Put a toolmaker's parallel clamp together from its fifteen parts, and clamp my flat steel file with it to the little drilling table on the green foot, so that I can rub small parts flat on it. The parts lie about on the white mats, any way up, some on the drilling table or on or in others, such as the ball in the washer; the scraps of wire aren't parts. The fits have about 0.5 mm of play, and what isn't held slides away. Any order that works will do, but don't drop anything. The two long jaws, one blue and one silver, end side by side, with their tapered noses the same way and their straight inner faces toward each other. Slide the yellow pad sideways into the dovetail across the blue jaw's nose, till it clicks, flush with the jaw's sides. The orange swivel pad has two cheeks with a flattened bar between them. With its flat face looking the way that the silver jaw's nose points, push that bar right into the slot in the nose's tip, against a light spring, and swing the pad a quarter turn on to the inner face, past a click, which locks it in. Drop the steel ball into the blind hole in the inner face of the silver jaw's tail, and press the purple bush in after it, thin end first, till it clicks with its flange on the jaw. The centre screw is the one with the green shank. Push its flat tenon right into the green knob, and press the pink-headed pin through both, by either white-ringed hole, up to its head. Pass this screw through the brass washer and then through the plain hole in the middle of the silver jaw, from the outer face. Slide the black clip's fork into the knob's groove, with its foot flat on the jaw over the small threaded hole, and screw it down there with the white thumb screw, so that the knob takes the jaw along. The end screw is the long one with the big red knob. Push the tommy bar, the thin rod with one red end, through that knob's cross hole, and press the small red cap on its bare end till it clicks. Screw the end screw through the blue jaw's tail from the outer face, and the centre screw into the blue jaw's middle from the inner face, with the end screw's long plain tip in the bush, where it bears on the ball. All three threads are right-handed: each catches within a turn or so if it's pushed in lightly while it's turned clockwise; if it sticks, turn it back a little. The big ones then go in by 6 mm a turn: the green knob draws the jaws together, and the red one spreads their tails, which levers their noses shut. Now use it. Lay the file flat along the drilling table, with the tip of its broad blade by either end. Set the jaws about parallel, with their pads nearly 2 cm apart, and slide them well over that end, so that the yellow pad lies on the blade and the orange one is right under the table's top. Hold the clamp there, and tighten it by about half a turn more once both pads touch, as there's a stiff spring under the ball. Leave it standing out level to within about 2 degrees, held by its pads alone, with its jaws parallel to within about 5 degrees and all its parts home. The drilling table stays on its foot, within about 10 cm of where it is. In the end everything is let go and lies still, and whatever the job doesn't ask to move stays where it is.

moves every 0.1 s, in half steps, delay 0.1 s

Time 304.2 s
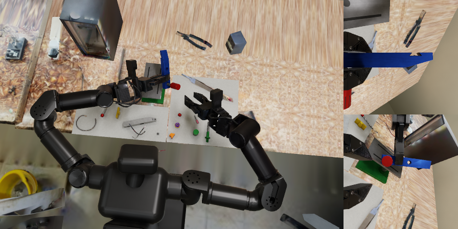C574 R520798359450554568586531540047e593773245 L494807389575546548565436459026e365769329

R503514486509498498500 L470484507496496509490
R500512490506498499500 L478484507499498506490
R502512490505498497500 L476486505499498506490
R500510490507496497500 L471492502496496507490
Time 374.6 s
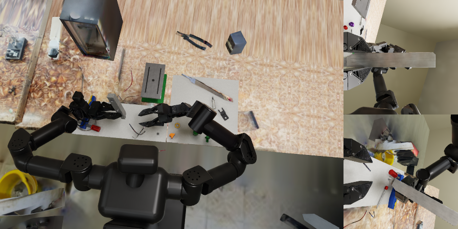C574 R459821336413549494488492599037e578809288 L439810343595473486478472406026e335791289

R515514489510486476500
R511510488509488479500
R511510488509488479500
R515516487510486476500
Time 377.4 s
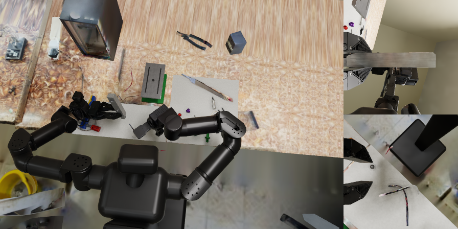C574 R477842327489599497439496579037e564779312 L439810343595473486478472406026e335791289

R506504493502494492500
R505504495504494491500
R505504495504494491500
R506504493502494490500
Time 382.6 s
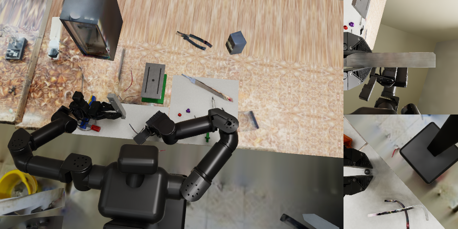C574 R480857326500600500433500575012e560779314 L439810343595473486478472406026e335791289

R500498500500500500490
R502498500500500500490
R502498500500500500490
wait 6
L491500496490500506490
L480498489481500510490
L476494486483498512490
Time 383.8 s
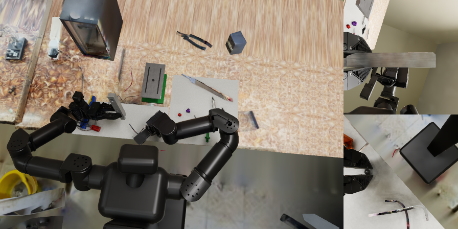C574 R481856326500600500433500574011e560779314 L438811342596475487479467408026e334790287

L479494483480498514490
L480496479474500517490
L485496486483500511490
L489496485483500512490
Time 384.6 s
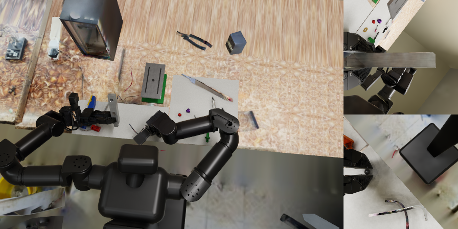C574 R481855325500600499433500574011e560778314 L432812336599490493488437423026e331778274

R500470502 L500498492493500505490
R500470502 L500498492493500505490
R499470504 L500500492493500505490
R499470504 L500500492493502505490
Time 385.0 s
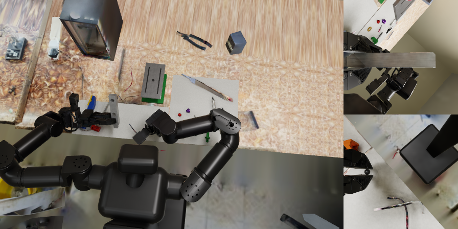C574 R481849325500600499433500574011e561775314 L432812334600493494491433427026e331777272

R499474504 L499498494493502505490
R495474505502498502490 L499498494495500505490
R492472506503496503490 L502500492495500505490
R491472510503494503490 L502500490493500505490
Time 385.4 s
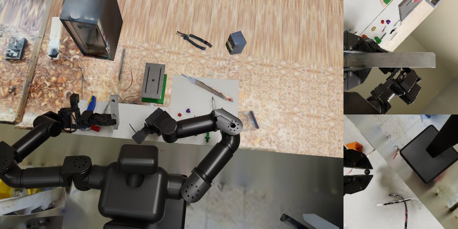C574 R480844325499600500432500573011e561773313 L432813333600497494493429430026e331776271

R492472508502494502490 L502500492491500504490
R492472508502494502490 L502500492491500504490
R491470510503494503490 L502500490493500505490
R491470510503494503490 L502500490493502505490
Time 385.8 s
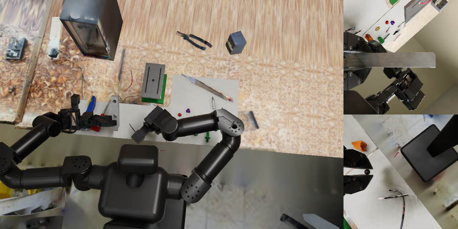C574 R478838326498600501428498570011e561771313 L433814332600499494496424435026e331775270

R492476508 L502500492493502505490
R492476508503494503490e501478494 L502502492493500505490
R490474510503492505490e502476492 L504502491493500505490
R489472514505492503490 L504502491493500505490
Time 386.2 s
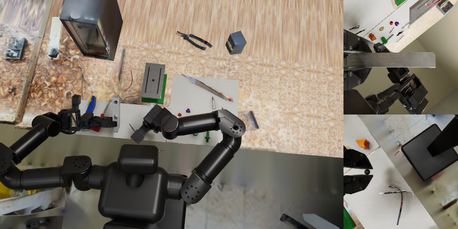C574 R477833327496600502425495566011e561768312 L433814330600503494498421439026e331774269

R489472514503492503490 L504502491493500505490
R488472509503492505490 L505504489490500506490
R487474511503492505490 L505504489490502506490
R487474511503492503490 L505502489491502504490
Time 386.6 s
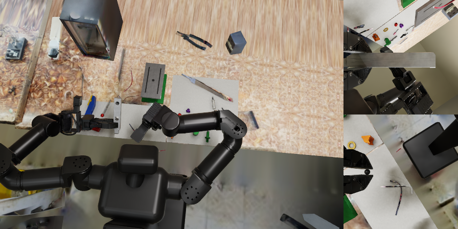C574 R474828329493600504421492561011e562765311 L434815329600506494502417444026e331773268

R492480508503494503490e499480496 L504500493495500503490
R488482508503492503490e499480496 L506504491493500505490
R489478512503492503490 L509506490490500506490
R485476513503490505490 L509504486488502506490
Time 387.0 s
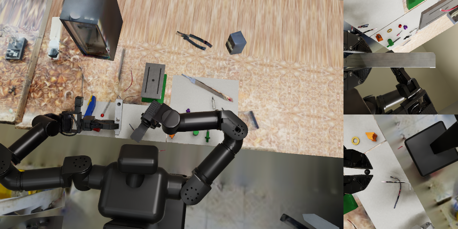C574 R472823330490599506418489556011e562763311 L435816327599509494505414449026e331773268

R483476512503488505490 L509504486488502506490
R483476512503488505490 L511506486490502506490
R485478511503490505490 L509504486491502504490
R483480511505490505490e498488498 L512506484488502506490e501490506
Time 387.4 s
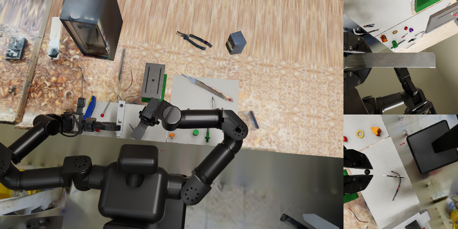C574 R469818332487599507414485548011e561762311 L437818325599513492509411456026e331772269

R481482512505486505490e496488499 L516508483486500507490e502492509
R480480516505486505490 L517512479484500509490
R480482516505486505490 L517510479484502509490
R483486512505490505490 L514506485490502506490
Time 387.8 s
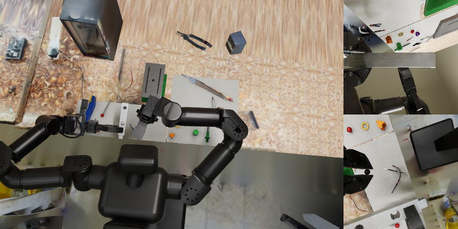C574 R466814334483598509410481539011e561761310 L440820322598518492514407465026e331772270

R483492511503490505490 L516506485491502504490
R481494512503486505490 L518508484487502505490
R479494512503486507490 L519508482487502505490
R481496510503490507490 L516508483488502506490
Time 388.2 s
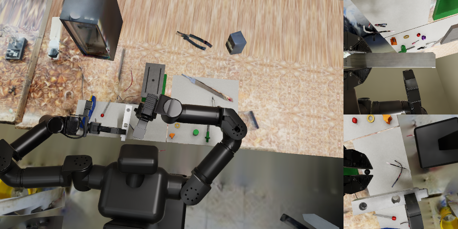C574 R463812336479597510407477530011e560761311 L443822320597522490518406472026e331773272

R483496511503490505490 L516508483490502506490
R486496509503492503490 L513504487493502505490
R488504508502496502490 L511504488493502503490
R491510504500496502490 L510504490493502503490
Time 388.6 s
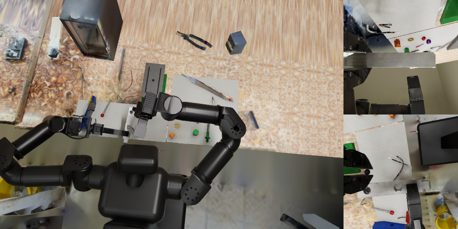C574 R460811338475596511406474523011e559763312 L445824318596525488522405478026e332774274

R491512504 L511504488493502503490
R491512504500498502490 L510502490494500501490
R491512504502496502490 L510502490
R493512503 L510502492496500501490
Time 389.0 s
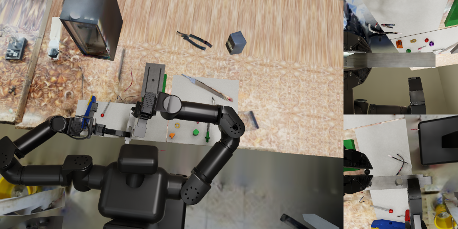C574 R459813339474596510406472521011e559764313 L447825317596526487524405482026e332775276

R495510503 L508504492495502503490
R493510503500498502490 L508502492
R493510503 L508500492496502501490
R495510503 L508500494
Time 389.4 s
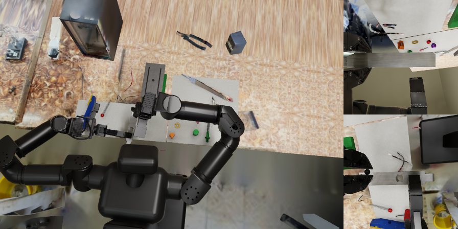C574 R458814339473596511406471519011e558764313 L449826316595528486526405484026e332776277

R495510505500498500490 L508502492496500501490
R493510505 L508502492
R493510503500498502490 L508502492496502501490
R493510503 L508502492
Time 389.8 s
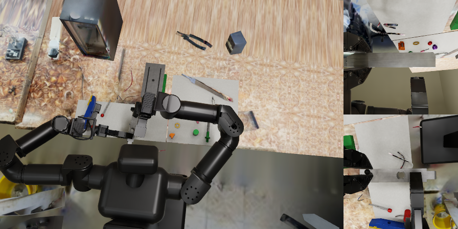C574 R457815339473596511406471518011e558765314 L450826315595529486527405487026e332776277

R495510503500498500490 L508502494496502501490
R495508503 L506502493
R496506501 L503498495
R496506501 L503498497
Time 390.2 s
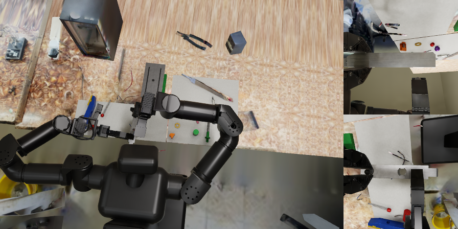C574 R457816340472596511406471516011e558766314 L451827314594529485528405488026e332777278

R498504502
R498504502
R498504502
R498504502
R498504502
hold
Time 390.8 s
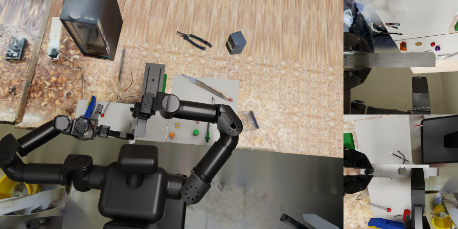C574 R456816340472596510406471516011e557766314 L451827314594529484528405489026e332778279

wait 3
R500502502
R502506502
R503508503
R502506500
R503504503
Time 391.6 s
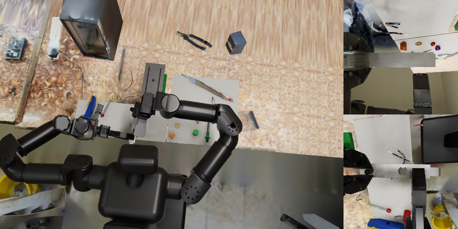C574 R456818340472596510406471516011e557766314 L452827314594529484528405489026e332778279

R503506503
R505508505
R503506503
R502504502
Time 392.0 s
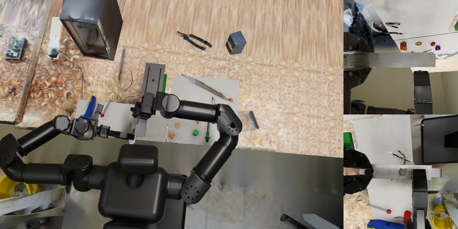C574 R456819341472596510406471516011e557767314 L452827314594529484528405489026e332778279

R500506502
R500508502
R500506500
hold
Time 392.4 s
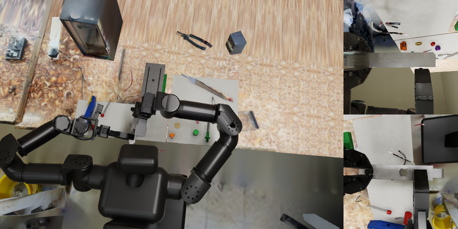C574 R456820341472596510406471516011e558768315 L452827314594529484528405489026e332778279

hold
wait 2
R498504500
R498506500
R498506498
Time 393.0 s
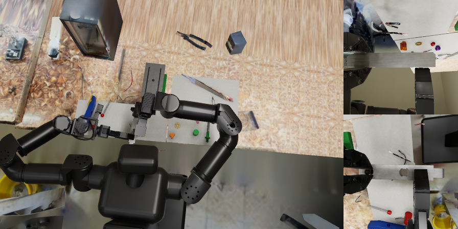C574 R456821341472595510406471517011e557768315 L452827314594529484528405489026e332778279

R498506498
hold
hold
R500500500
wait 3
R500500500500500500514
R500500500500500500508
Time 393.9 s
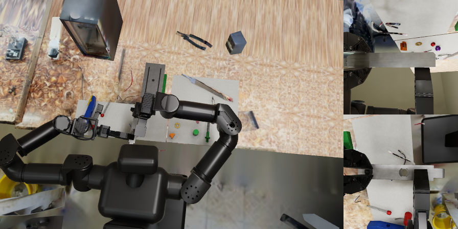C574 R456821341472595511406471516011e557768315 L452827314594529484528405489026e332778279

R500500500500500500506
hold
hold
hold
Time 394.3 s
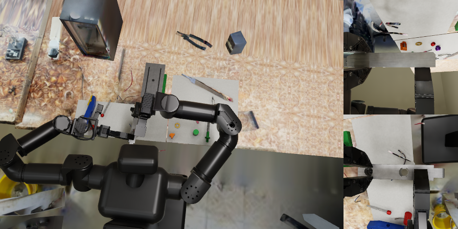C574 R456821341472595511406471516018e558768314 L452827314594529484528405489026e332778279

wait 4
R517462496
R534422494
R534438506499506506530
R528482513494512509530
R526508510490512508522
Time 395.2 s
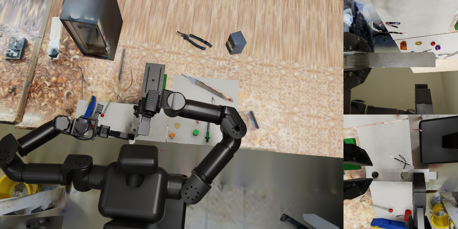C574 R461813340471595508407470519032e561766312 L452827314594529484527405489026e332778279

R527508508488510508508
R525508508490508506500
R524508510492510506500
R525510508490510506500
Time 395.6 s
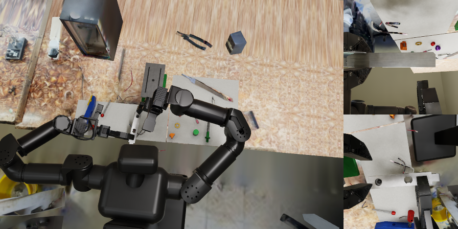C574 R466814342467594504409467527047e566769309 L452827314594529484528405489026e332778279

R527512508490510506500e522528486
R527512508490510506500e522530486
R527510508490510508500
R519506506493506505500
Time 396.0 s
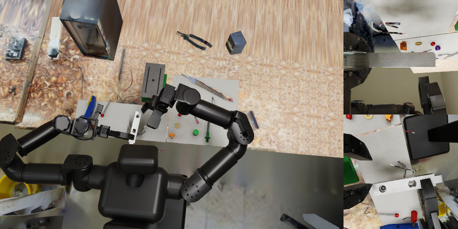C574 R471817343464593499413466535047e570774306 L452827314594529484528405489026e332778279

R519506508493508505500
R523508507492508506500
R528512511490510508500
R529512509490510506500
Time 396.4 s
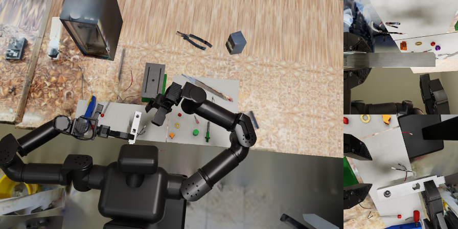C574 R475819344460592496416465541047e573776303 L452827314594529484528405489026e332778279

R526512510490510506500
R519508506493508505500
R521508507493508505500
R523510507492508506500
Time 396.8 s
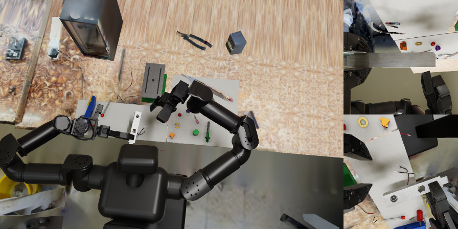C574 R480821345457590492419465548047e576779300 L452827314594529484528405489026e332778279

R526512510490510506500
R527514508490510506500
R529512509490510506500
R521508507493508505500
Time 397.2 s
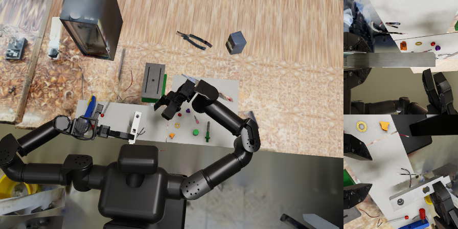C574 R484824346452587489424465555047e578781298 L452827314594529484528405489026e332778279

R521508507493508505500e509518488
R523510507492508506500e509522486
R529512509490510508500
R529512509490510506500
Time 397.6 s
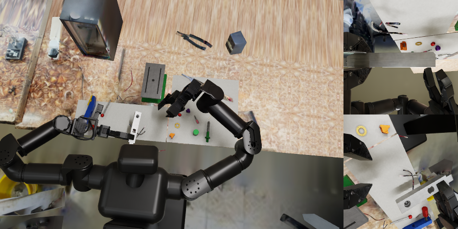C574 R488826347448585487428466561047e580784295 L452827314594529484528405489026e332778279

R528512511490510506500
R521508507493508505500
R521508507493508505500
R525510506493508505500
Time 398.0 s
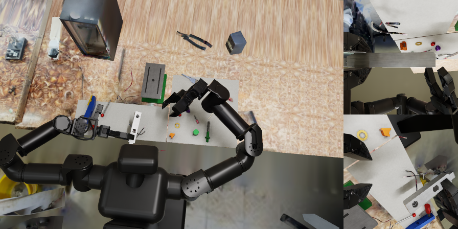C574 R493828349444582485433467567047e581786293 L452827314594529484528405489026e332778279

R529514509490510506500
R529514507490510506500
R529514507490510506500
R521508505493506503500
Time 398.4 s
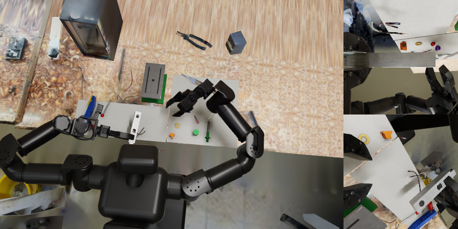C574 R498830350440578483439468572047e583788291 L452827314594529484528405489026e332778279

R523510507493506503500
R525510508490508506500
R529514509488510506500
R529514507490510506500
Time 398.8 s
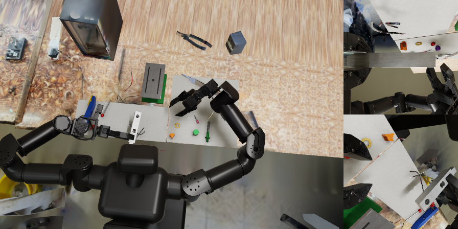C574 R502832351437575481443471577047e583789289 L452827314594529484528405489026e332778279

R529512507490510506500
R523510505493508503500
R521510507493508503500
R525510508490508506500
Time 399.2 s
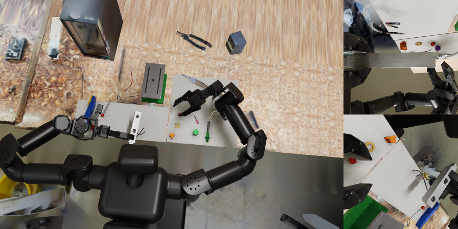C574 R506835352433572481448474582047e584790288 L452827314594529484528405489026e332778279

R531514507490510506500
R529514507490510506500
R529514507490510506500
R521510507493508503500
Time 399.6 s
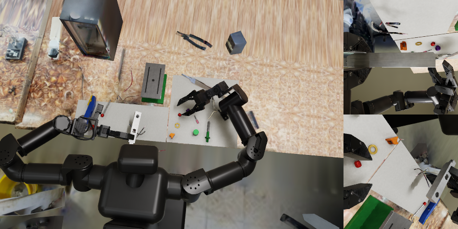C574 R511837354429567480455478586047e584792287 L452827314594529484528405489026e332778279

R521510505493506503500
R525510506490508506500
R529514509490510506500
R527514508490510506500
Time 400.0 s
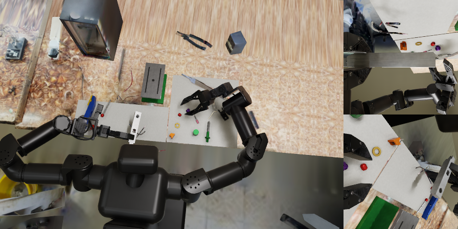C574 R516839355425564480460481590047e584793286 L452827314594529484528405489026e332778279

R525512508490508506500
R518510504493506503500
R517510506493506503500
R523510507492508506500
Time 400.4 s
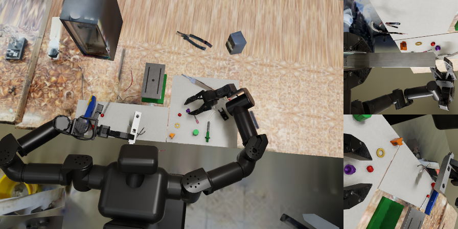C574 R520841356422560480465486593047e584795286 L452827314594529484528405489026e332778279

R525512508490508506500
R523512505491508504500
R519510506493508505500
R519510504493506505500
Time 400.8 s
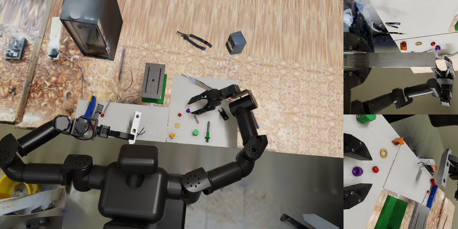C574 R524843357419556481471490595047e583797287 L452827314594529484528405489026e332778279

R514506503495504503500
R511506505495504503500
R513504505495504503500
R513506505495506503500
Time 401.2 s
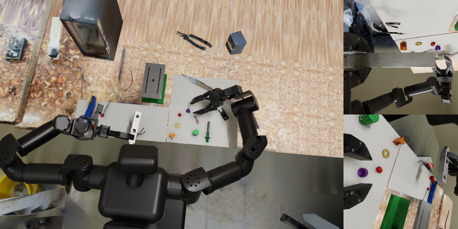C574 R527845358417553481474493596047e583798287 L452827314594529484528405489026e332778279

R511504505
R512504503498504502500
R509502504
R507502504498502502500
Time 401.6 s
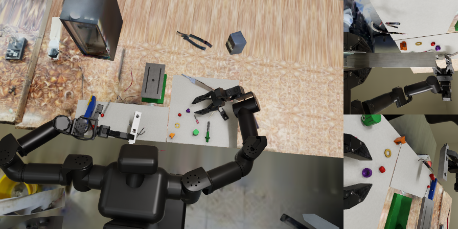C574 R529846358416551482477495597047e582799287 L452827314594529484528405489026e332778279

R507500504497502503500
R507502504497504503500
R507502504
R507500504498504502500e499492504
